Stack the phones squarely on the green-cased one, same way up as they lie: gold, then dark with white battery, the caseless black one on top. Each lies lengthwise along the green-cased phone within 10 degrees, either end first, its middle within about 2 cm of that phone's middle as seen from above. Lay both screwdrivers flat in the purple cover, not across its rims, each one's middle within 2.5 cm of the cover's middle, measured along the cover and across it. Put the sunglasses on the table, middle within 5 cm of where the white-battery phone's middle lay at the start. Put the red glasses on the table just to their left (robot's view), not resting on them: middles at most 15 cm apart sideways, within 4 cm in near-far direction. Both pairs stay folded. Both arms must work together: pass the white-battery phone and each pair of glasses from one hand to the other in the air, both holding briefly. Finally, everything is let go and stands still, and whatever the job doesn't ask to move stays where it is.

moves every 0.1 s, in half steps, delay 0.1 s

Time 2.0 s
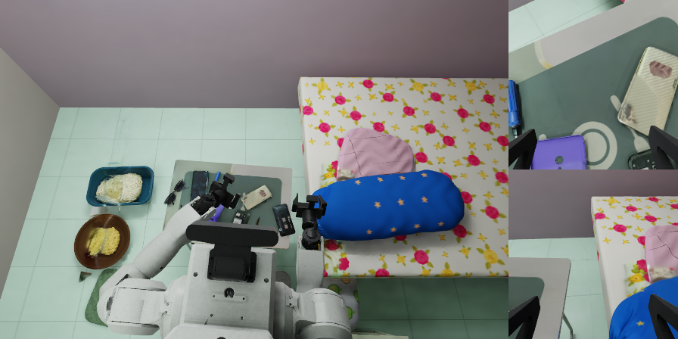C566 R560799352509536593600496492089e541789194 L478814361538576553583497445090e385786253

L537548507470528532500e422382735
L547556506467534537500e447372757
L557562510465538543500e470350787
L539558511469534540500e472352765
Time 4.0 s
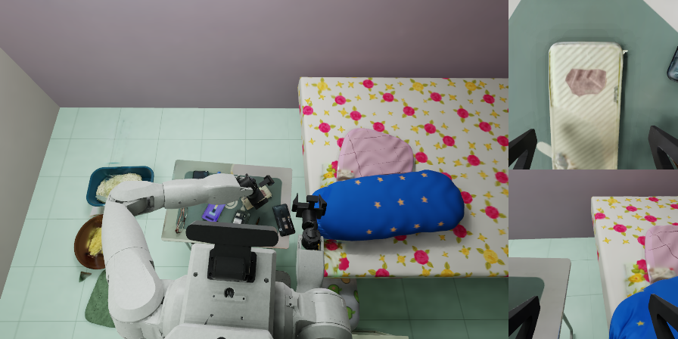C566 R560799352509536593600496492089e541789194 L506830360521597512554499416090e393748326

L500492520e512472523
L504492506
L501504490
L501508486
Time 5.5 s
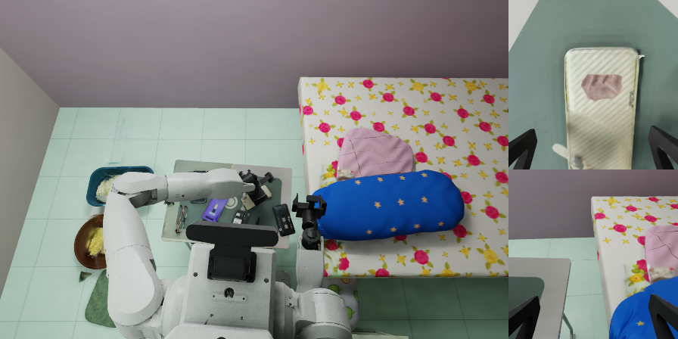C566 R560799352509536593600496492089e541789194 L505830363517598511553500415090e396742331

L504510494
L506510494
L506512496502502500500
L504510496e506498504
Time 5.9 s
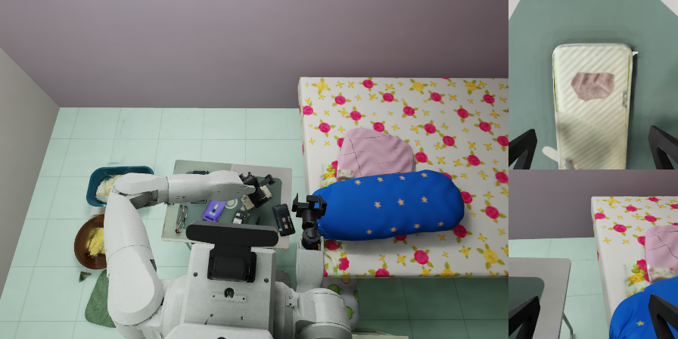C566 R560799352509536593600496492089e541789194 L506831361518598511553500415090e396744330

L500512498
L500512502
L503508508
L504508506
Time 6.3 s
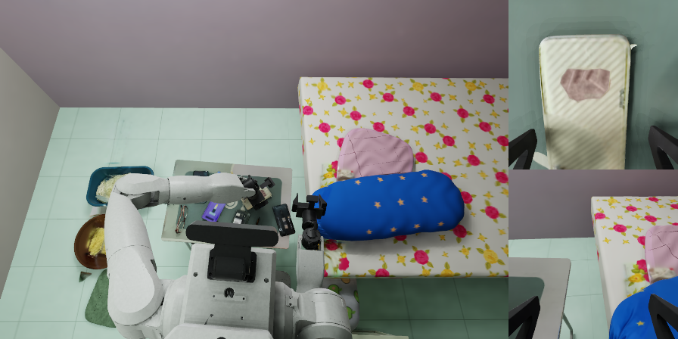C566 R560799352509536593600496492089e541789194 L505835360517598511552500415090e397744330

L504510502
L504510502
L502514502
L502516500
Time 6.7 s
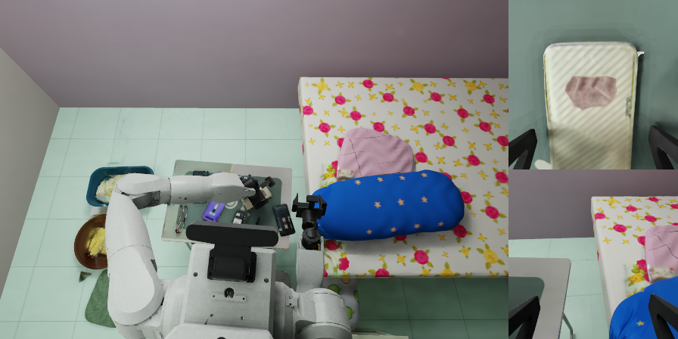C566 R560799352509536593600496492089e541789194 L506836361518598512552501415090e398745330

L502514500
L502512498e503516492
L502514500e503518490
L500514498
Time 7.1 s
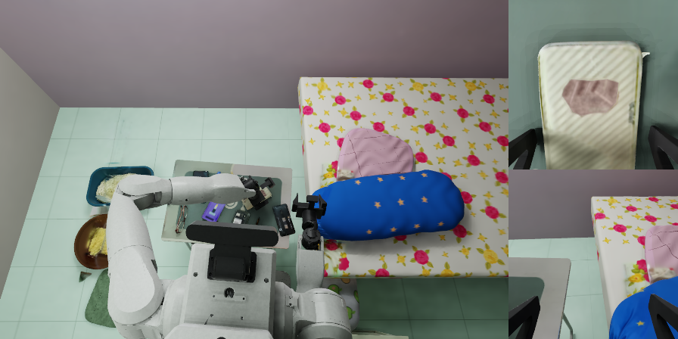C566 R560799352509536593600496492089e541789194 L506838361518598512552501415090e398746330

L498516498
L500500500
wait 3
L498500500
L498498500
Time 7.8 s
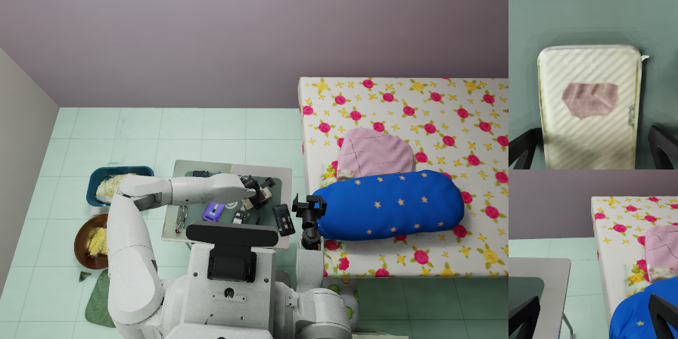C566 R560799352509536593600496492089e541789194 L507838361518598512552501415090e398747329

L496500498500500500460
L498500500500500500460
L496500502500500500460
L498500500500500500460
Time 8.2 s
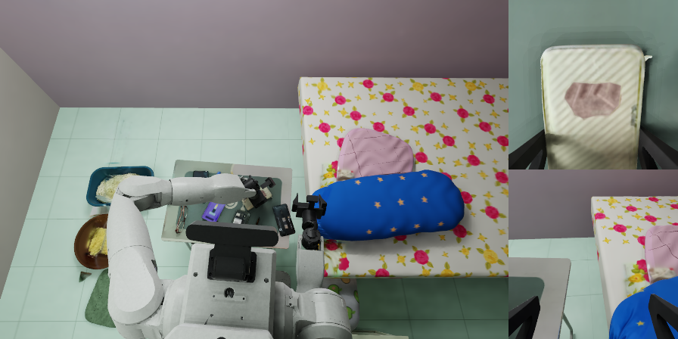C566 R560799352509536593600496492089e541789194 L507838361518598512552501415069e398747329

L498500500500500500460
L500500500500500500460
L500492500
L500482500
L500464500
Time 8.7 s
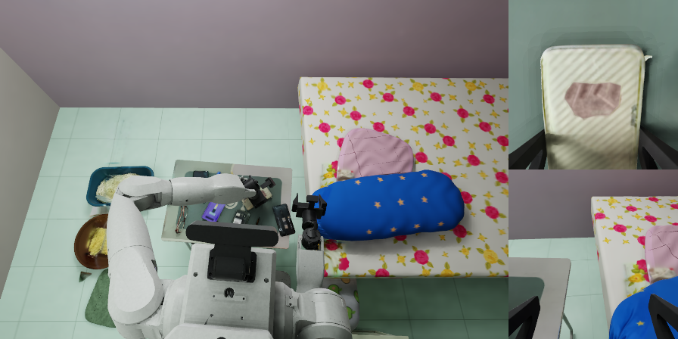C566 R560799352509536593600496492089e541789194 L507838360518598512552501415069e398747329

L500450502
L501454512
L501462516
L499478510
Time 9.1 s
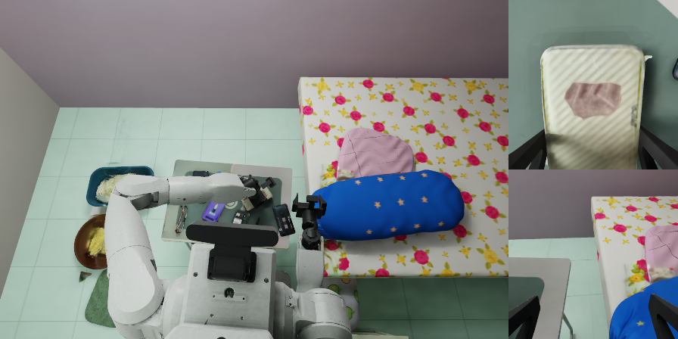C566 R560799352509536593600496492089e541789194 L507832359518598511552500415069e397745330

L500488504e499486508
L500494506e501488508
L503490510
L505490510
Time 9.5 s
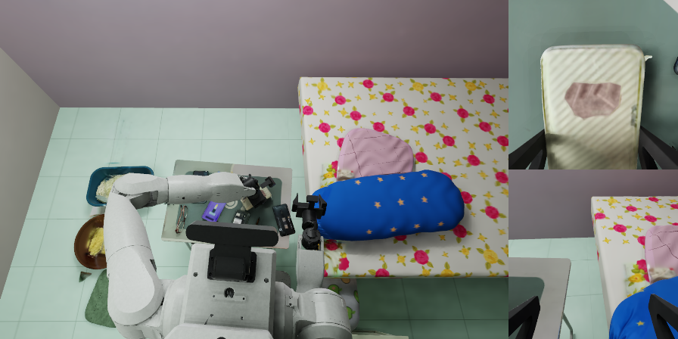C566 R560799352509536593600496492089e541789194 L506831359517598511552500414069e396744330

L505490510
L502494506
L500496504
hold
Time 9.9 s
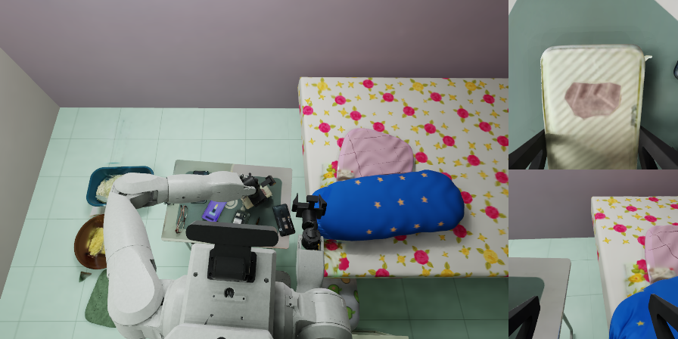C566 R560799352509536593600496492089e542789194 L506830360517598511552501415069e396743331

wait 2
R496502500498494504500 L488498503500496500490
R494502498497490508500 L476498506500490500490
R490504497494480504500 L449498510500478500490
R492504497492474499500 L425504514500470502490
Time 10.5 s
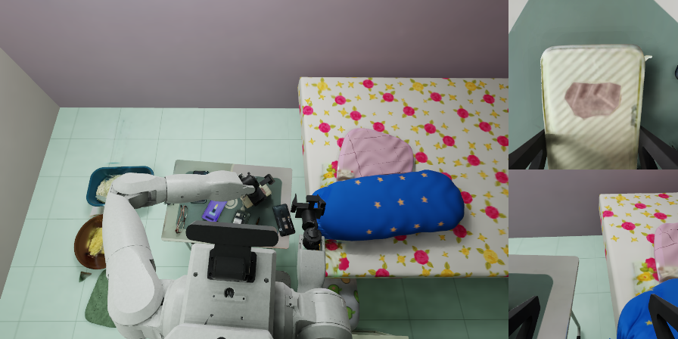C566 R558799351502538593600500498089e544789194 L504828361518598513556501417069e394743330

R494504498494478498500 L430510505496476502490
R496504498494480496500 L430512505496478502490
R486504499492476499500 L429504509500474500490
R490504499492476497500 L436500509500474500490
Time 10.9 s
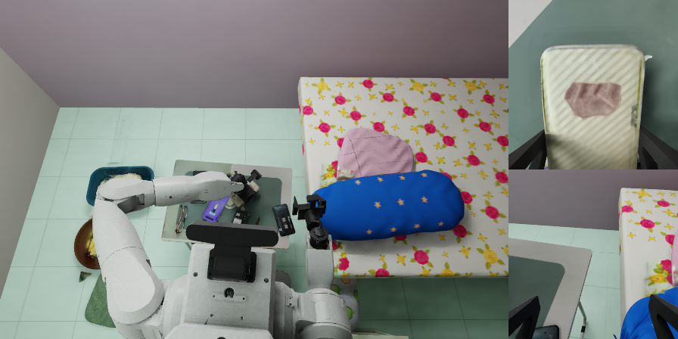C566 R556800351488542590599500514089e555788194 L491829364514598515570501429069e385743325

R492502501492476497500 L429502509498474502490
R488504499492472497500 L423504512498472502490
R490506499494476496500 L431502509500474500490
R492506499494476494500 L429504509500474500490
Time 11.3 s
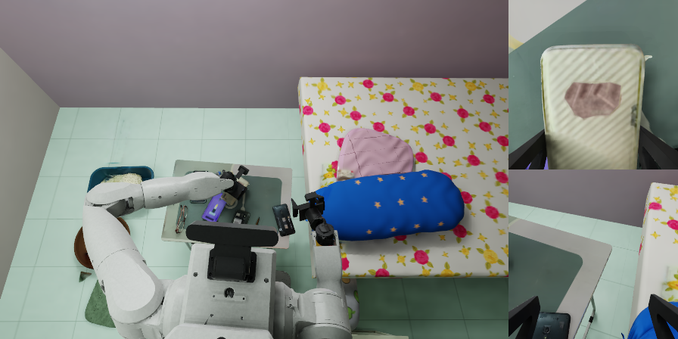C566 R554800350473547584595499531089e568786197 L479828367512598518582501443069e376742320

R484508497492472495500 L424504508498472500490
R486506499492474495500 L430506505498474502490
R496504502494476494500 L427504510500472502490
R490506499494474494500 L427502510498472500490
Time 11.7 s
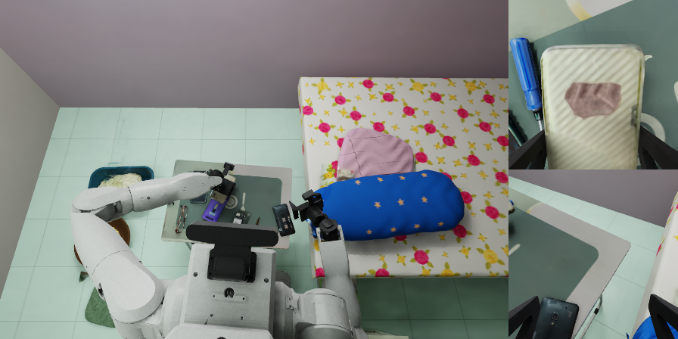C566 R550801350460552575588499548089e581784201 L466828370508598520592501460069e369740314

R488508497494476494500 L432502507498476500490
R492504499493476492500 L425504510500474504490
R490504501493472492500 L425504510500470502490
R492504501494476494500 L432502509498474500490
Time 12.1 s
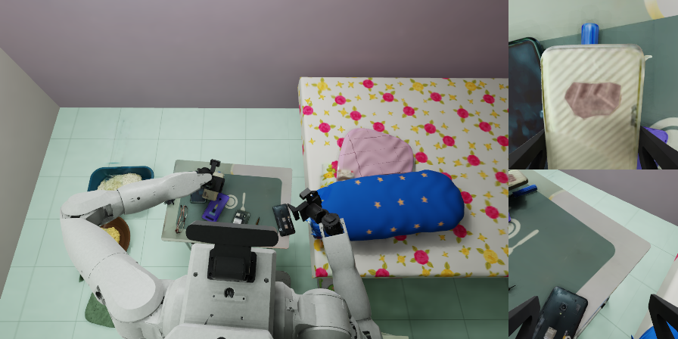C566 R547803349448557564577499563089e592780207 L453827373505598522597500478069e362738310

R494504502495474492500 L428508507498474502490
R486506499493466490500e571466559 L425510510498470502490
R482506497493460488500e575462568 L442520506498478502490
R496500506495464486500 L460530501500490502490
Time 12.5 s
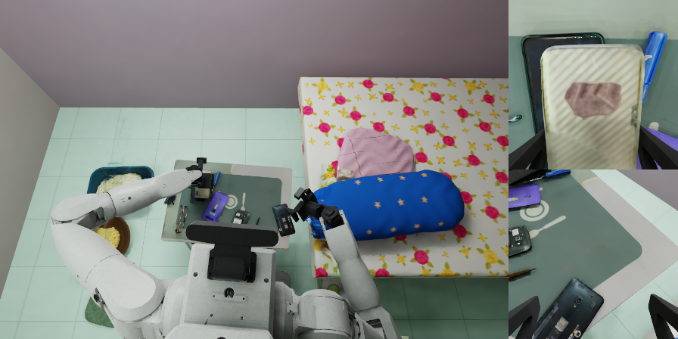C566 R542806346438563547561501579089e603776216 L441827375501598521600500496069e358736305

R495500508497464486500 L484530497
R493500509499464486500 L497528492
R488504503497462486500 L502522494
R490502507499464486500 L504518496
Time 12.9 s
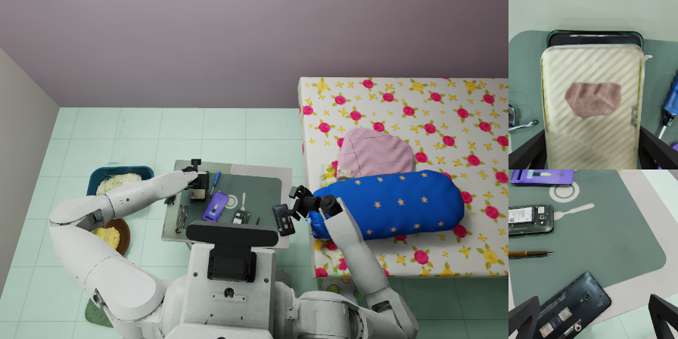C566 R538807346434570527537500593089e613770230 L437832375499598521600501500069e357737303

R487502509501464486500 L502514498
R479502508501464488500 L500512498
R468506504501464488500 L500508496498500500517
R464508505501464488500 L502506496498500500517
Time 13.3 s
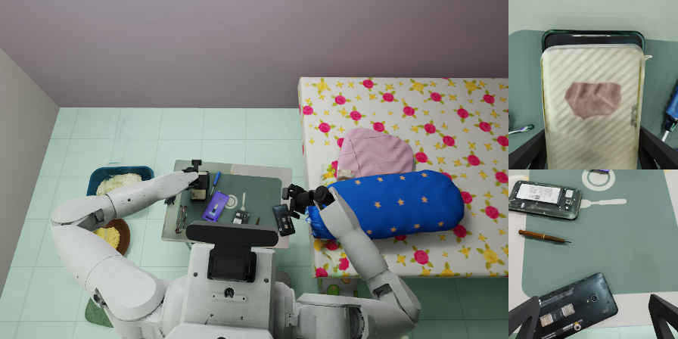C566 R534809344436576508511499599089e616767243 L437833375500598522600500500070e357737304

R458508503501464488500 L502506496498500500515
R454508505503464490500 L502506494
R454508503505464490500 L500500494
R454510503505464490500 L500490496
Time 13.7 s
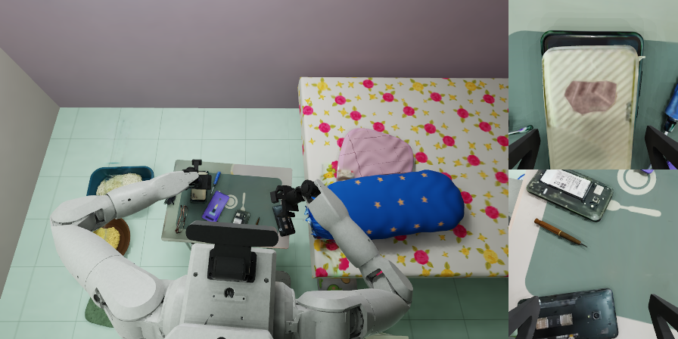C566 R525813343444582491484500599089e613768255 L437833375500598521600500500084e357737304

R454510501505464490500 L498476498
R452510504505464490500 L498464498
R452510502507464489500 L494466502
R450510502507462491500 L490474503
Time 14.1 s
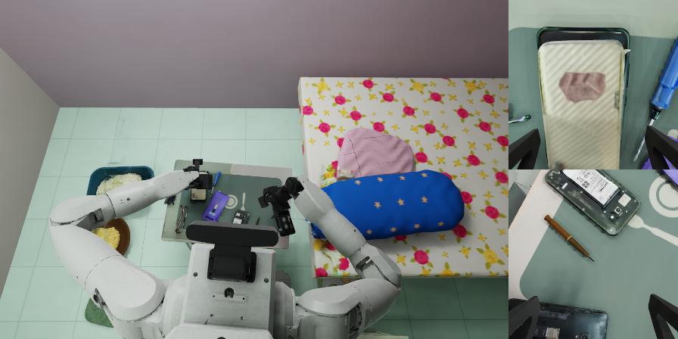C566 R517817341455587480459499591089e608770266 L439829374501598521600500499084e357736304

R452512500507462491500e475494562 L492490499
R452512502507464491500e475490564 L494498496
R456508505511464491500 L496502496
R454508507511464491500 L496502496
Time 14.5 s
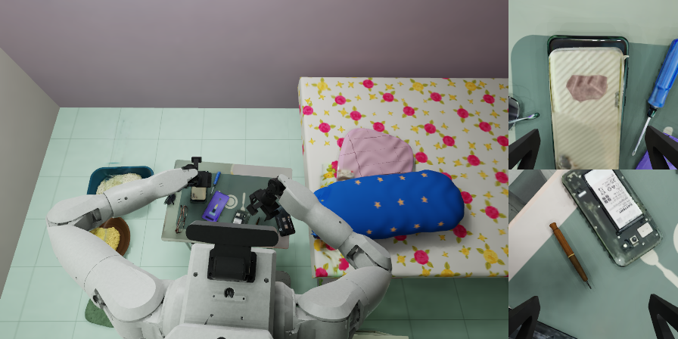C566 R507821338468591473435500576089e602770277 L438826375500598522600500500084e356735304

R450510502510462493500 L496502496
R448514496510462493500e469486563 L496502498e498490504
R452514496510464493500e475478562 L496502498e498490504
R462508505512468493500 L498496502
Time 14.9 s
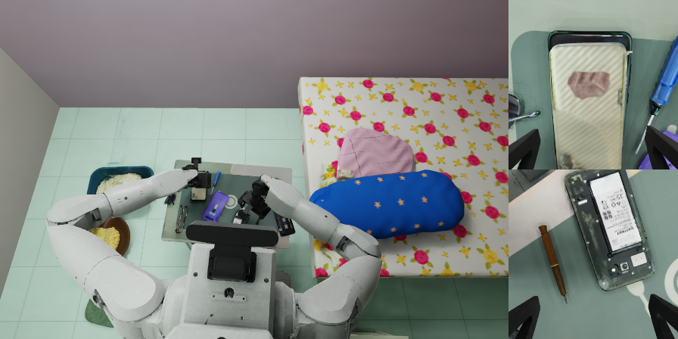C566 R498825336481594471418500557089e595770286 L438827374499598520600501499084e356734304

R473498516510478497500 L500496506
R473498510508482499500
R478506502506484498500e491480537
R482510495504486498500e495474538
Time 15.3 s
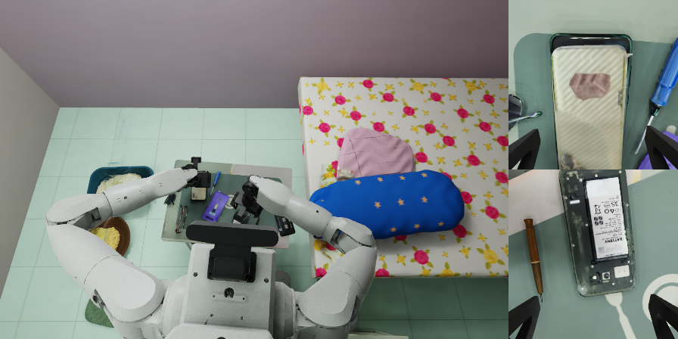C566 R492826338487596475410499543089e591768293 L437827375500598521600500500084e356734304

R484502505504488498500
R487494515506490500500
R484500507506488500500
R484504499504488500500e492482527
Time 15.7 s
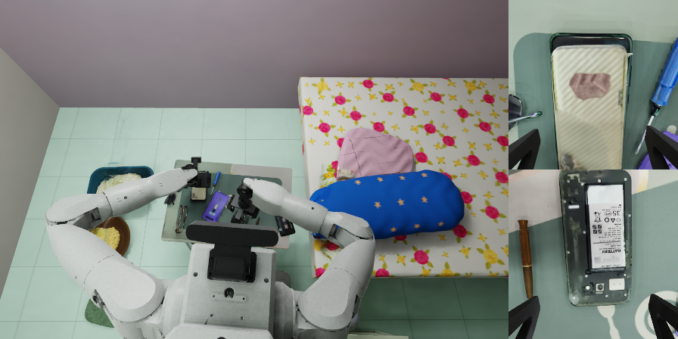C566 R490827338491597477406499535089e589765298 L437827375500598521600500500084e356734304

R488506495502490498500e496478528
R494498504
R497490514
R501494508
